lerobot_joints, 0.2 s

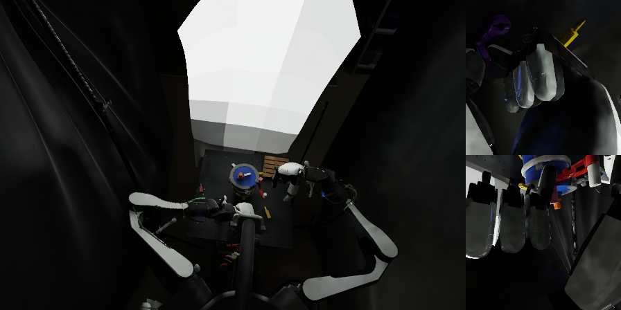R joints 0 -55 73 42 -41 -93, 415 -144 154, -58 60 -55, -78 -59 19, 63, tips 35 117 71, 40 29 77, 22 74 4, 36 74 -10, 49 73 -28. L joints 31 -65 46 -9 3 89, 281 16 10, -39 -3 -92, 50 -85 -18, 5, tips 25 -86 80, 24 -52 81, 23 -73 23, 40 -70 13, 57 -68 2. Camera -108 38 1168, 56 4 -83, 11 -99 3
{"right_j1.pos": 0.0, "right_j2.pos": -54.6, "right_j3.pos": 72.9, "right_j4.pos": 41.7, "right_j5.pos": -40.7, "right_j6.pos": -92.8, "right_grip.pos": 67, "right_thumb_x.pos": 35.3, "right_thumb_y.pos": 116.8, "right_thumb_z.pos": 70.8, "right_index_x.pos": 40.3, "right_index_y.pos": 28.6, "right_index_z.pos": 77.5, "right_middle_x.pos": 22.2, "right_middle_y.pos": 74.1, "right_middle_z.pos": 4.0, "right_ring_x.pos": 36.3, "right_ring_y.pos": 73.5, "right_ring_z.pos": -10.5, "right_little_x.pos": 48.8, "right_little_y.pos": 72.9, "right_little_z.pos": -27.9, "left_j1.pos": 30.7, "left_j2.pos": -65.3, "left_j3.pos": 45.8, "left_j4.pos": -8.8, "left_j5.pos": 3.5, "left_j6.pos": 88.6, "left_grip.pos": 6, "left_thumb_x.pos": 24.5, "left_thumb_y.pos": -86.1, "left_thumb_z.pos": 80.2, "left_index_x.pos": 23.9, "left_index_y.pos": -52.2, "left_index_z.pos": 81.4, "left_middle_x.pos": 23.3, "left_middle_y.pos": -72.7, "left_middle_z.pos": 22.8, "left_ring_x.pos": 39.5, "left_ring_y.pos": -70.1, "left_ring_z.pos": 12.5, "left_little_x.pos": 56.7, "left_little_y.pos": -67.6, "left_little_z.pos": 2.0}

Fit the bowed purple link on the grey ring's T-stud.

{"right_j1.pos": 0.0, "right_j2.pos": -54.6, "right_j3.pos": 72.9, "right_j4.pos": 41.7, "right_j5.pos": -40.7, "right_j6.pos": -92.8, "right_grip.pos": 74, "right_thumb_x.pos": 35.4, "right_thumb_y.pos": 116.2, "right_thumb_z.pos": 70.8, "right_index_x.pos": 40.4, "right_index_y.pos": 29.2, "right_index_z.pos": 77.4, "right_middle_x.pos": 22.2, "right_middle_y.pos": 74.1, "right_middle_z.pos": 4.0, "right_ring_x.pos": 36.3, "right_ring_y.pos": 73.5, "right_ring_z.pos": -10.5, "right_little_x.pos": 48.7, "right_little_y.pos": 72.9, "right_little_z.pos": -27.9, "left_j1.pos": 28.7, "left_j2.pos": -64.2, "left_j3.pos": 44.5, "left_j4.pos": -6.4, "left_j5.pos": 5.4, "left_j6.pos": 85.7, "left_grip.pos": 0, "left_thumb_x.pos": 24.5, "left_thumb_y.pos": -86.1, "left_thumb_z.pos": 80.2, "left_index_x.pos": 23.9, "left_index_y.pos": -52.2, "left_index_z.pos": 81.4, "left_middle_x.pos": 23.3, "left_middle_y.pos": -72.7, "left_middle_z.pos": 22.8, "left_ring_x.pos": 39.5, "left_ring_y.pos": -70.1, "left_ring_z.pos": 12.5, "left_little_x.pos": 56.7, "left_little_y.pos": -67.6, "left_little_z.pos": 2.0}
